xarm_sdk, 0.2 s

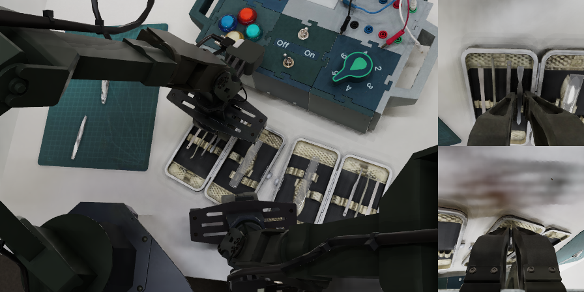R 112 107 16, 43 26 -86, -13 97 22, 0. L 225 134 33, -5 9 -99, -46 -88 -6, 5. Camera -4 -1 712, 28 19 -94, 5 -98 -18
right.set_servo_cartesian([111.8, 106.7, 16.4, 165.5, 26.7, -179.1])
right.set_gripper_position(0)
left.set_servo_cartesian([225.2, 134.0, 33.1, -176.8, 4.9, -27.4])
left.set_gripper_position(55)

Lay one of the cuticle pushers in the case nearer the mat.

right.set_servo_cartesian([111.0, 100.8, 9.4, 166.7, 26.6, -178.5])
left.set_servo_cartesian([221.9, 132.3, 29.0, -176.7, 5.4, -28.6])
left.set_gripper_position(8)
